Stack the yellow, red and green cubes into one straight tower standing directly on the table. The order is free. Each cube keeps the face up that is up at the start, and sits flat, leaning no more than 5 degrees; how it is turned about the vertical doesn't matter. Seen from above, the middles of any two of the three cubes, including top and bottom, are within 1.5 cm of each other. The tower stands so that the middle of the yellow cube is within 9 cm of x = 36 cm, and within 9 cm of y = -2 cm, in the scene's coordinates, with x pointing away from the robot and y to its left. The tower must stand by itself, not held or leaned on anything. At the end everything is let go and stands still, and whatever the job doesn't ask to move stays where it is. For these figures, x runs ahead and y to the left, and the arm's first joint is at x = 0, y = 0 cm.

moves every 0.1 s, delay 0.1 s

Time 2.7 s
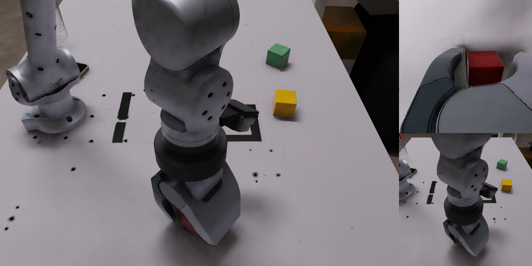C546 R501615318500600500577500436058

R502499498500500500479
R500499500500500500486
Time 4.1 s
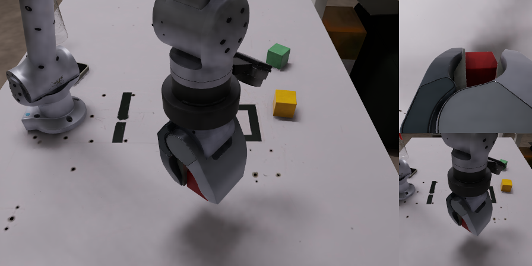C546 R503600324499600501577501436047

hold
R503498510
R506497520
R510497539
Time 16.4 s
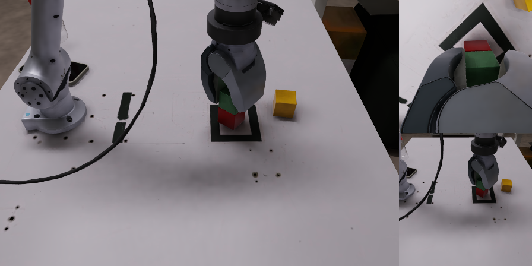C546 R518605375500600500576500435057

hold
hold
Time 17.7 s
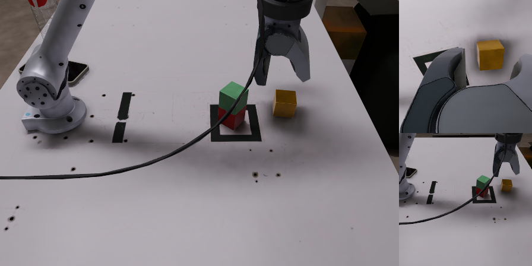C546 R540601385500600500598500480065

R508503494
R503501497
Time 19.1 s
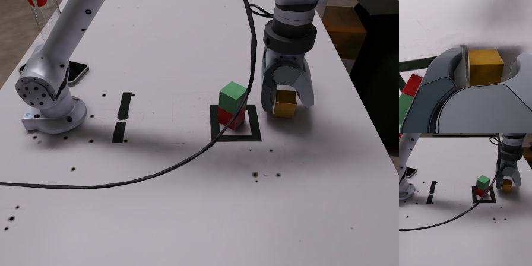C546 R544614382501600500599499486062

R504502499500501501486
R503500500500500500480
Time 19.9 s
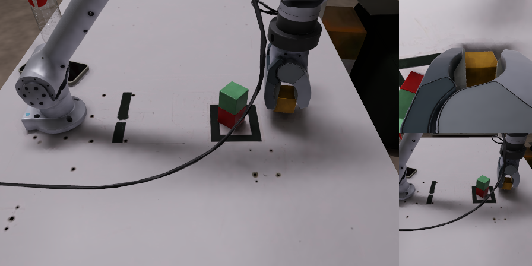C546 R544611382500600500599500486046

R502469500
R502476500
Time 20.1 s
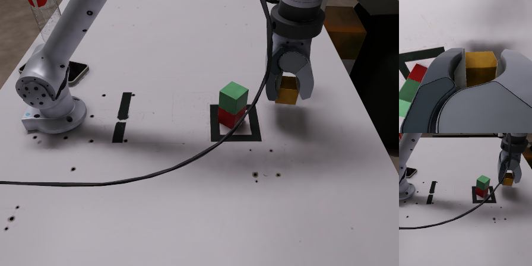C546 R544605382500600500599500486046

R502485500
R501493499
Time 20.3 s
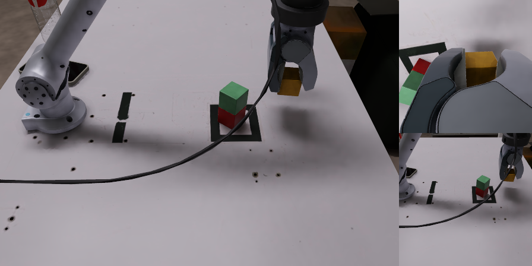C546 R545601382500600500599500486046

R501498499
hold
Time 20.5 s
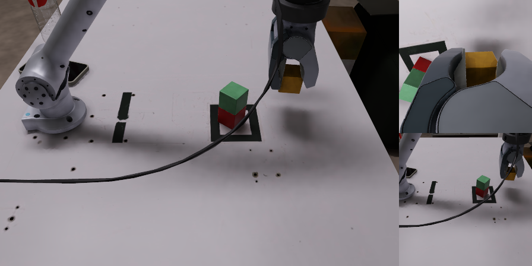C546 R545600382500600500599500486046

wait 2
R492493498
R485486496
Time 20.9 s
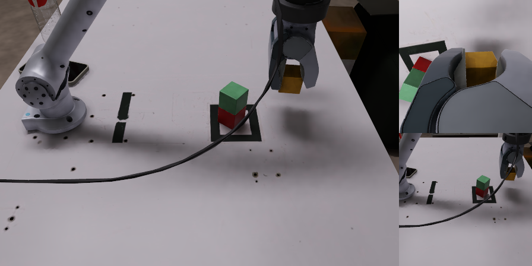C546 R544599381500600500599500486046

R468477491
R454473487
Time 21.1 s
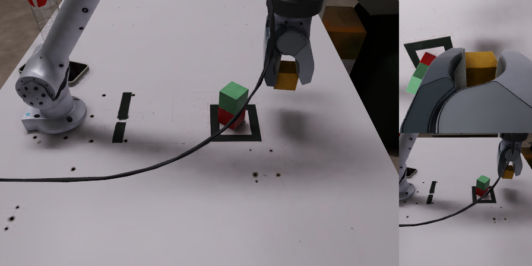C546 R540596380500600500599500486046

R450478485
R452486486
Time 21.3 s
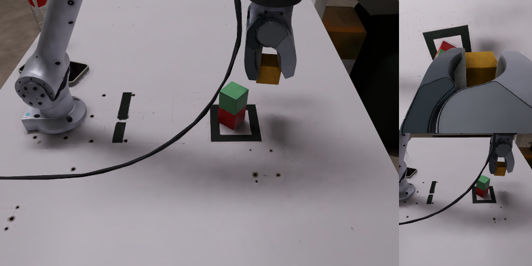C546 R530591378500600500599500487046

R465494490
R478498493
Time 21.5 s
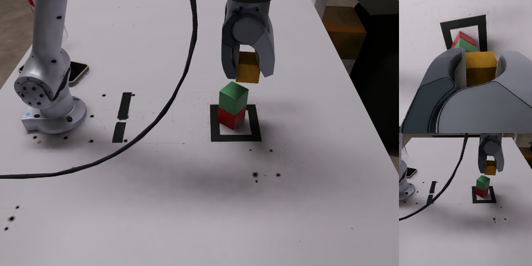C546 R521588375500600500599500486046

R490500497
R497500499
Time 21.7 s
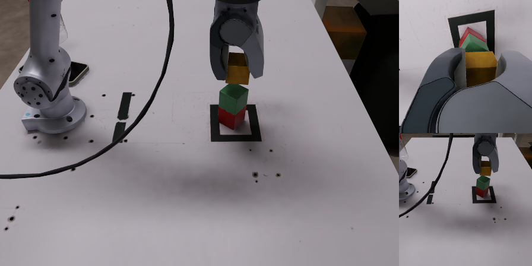C546 R518588374500600500599500486046

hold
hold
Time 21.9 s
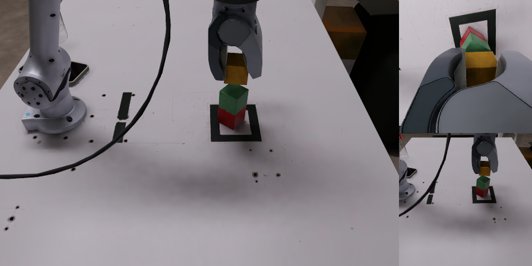C546 R518588374500600500599500486046

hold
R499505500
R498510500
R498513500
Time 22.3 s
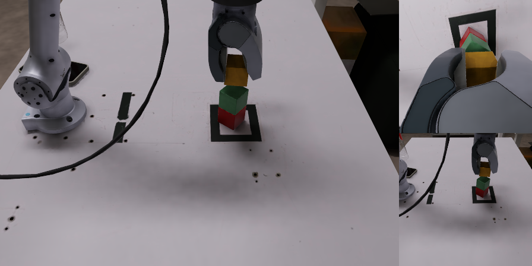C546 R518590374501600500599499486046

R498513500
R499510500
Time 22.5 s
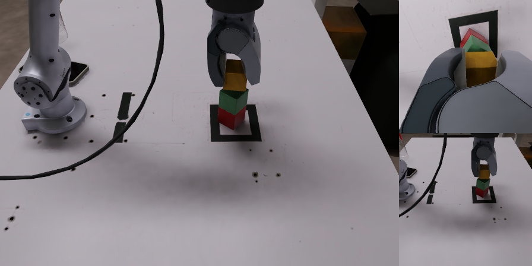C546 R517592374501600500599499486046

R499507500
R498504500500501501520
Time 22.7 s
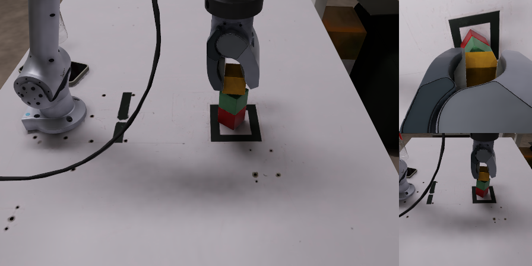C546 R517594374501600500599499486046

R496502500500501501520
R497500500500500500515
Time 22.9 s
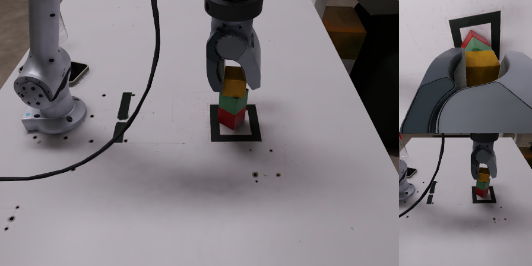C546 R517595374500600500599500486057

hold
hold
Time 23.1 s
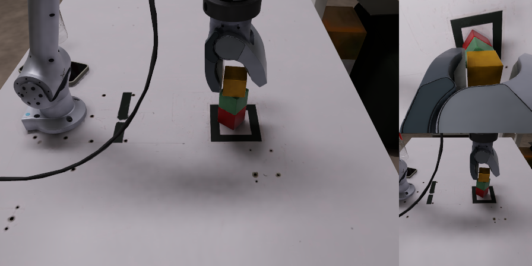C546 R516595374500600500599500486065

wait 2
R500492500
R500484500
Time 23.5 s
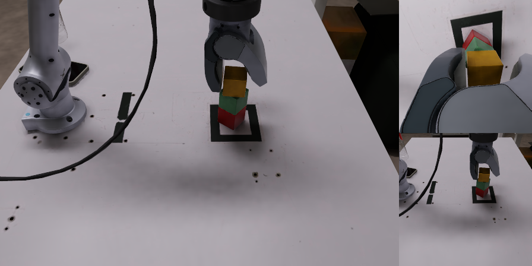C546 R516594374500600500599500486065

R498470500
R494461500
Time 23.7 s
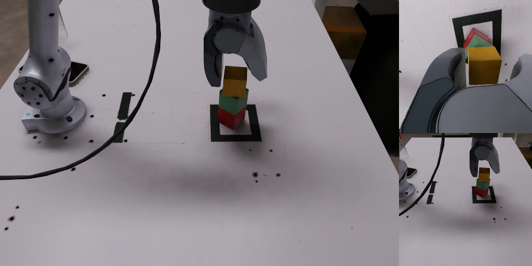C546 R515590374499600500599500486065

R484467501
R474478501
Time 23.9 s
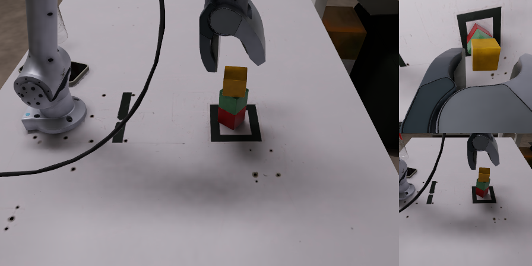C546 R513582374500600500599500486065

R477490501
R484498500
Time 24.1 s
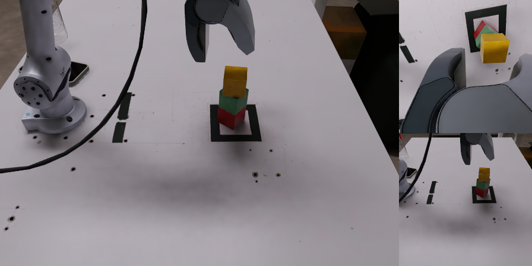C546 R508579375500600500599500486065

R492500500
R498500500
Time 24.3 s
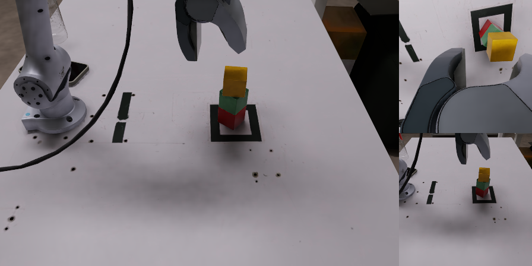C546 R505578375500600500599500486065

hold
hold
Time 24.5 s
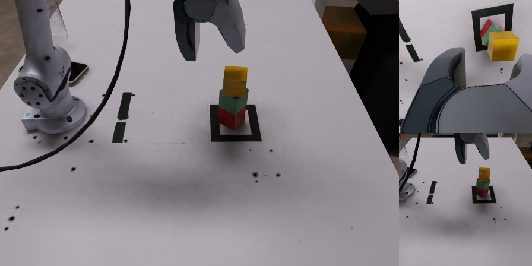C546 R505578375500600500599500486065

hold
hold
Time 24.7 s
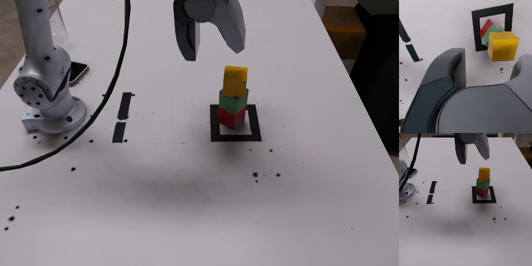C546 R505578375500600500599500486065

hold
hold
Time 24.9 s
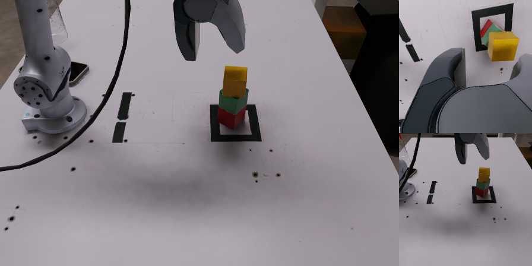C546 R505578375500600500599500486065

hold
hold
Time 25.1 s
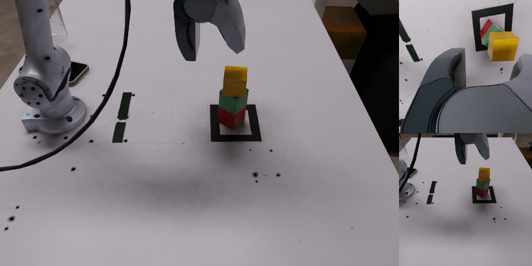C546 R505578375500600500599500486065

hold
hold
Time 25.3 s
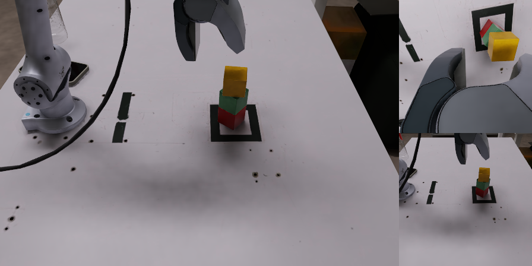C546 R505579375500600500599500486065

hold
hold
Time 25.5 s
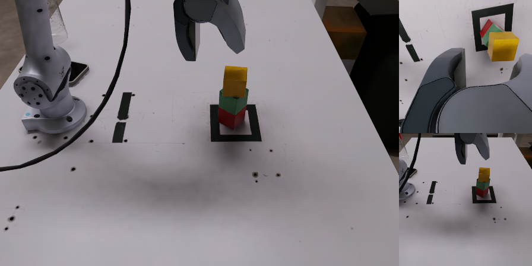C546 R505579375500600500599500486065

done
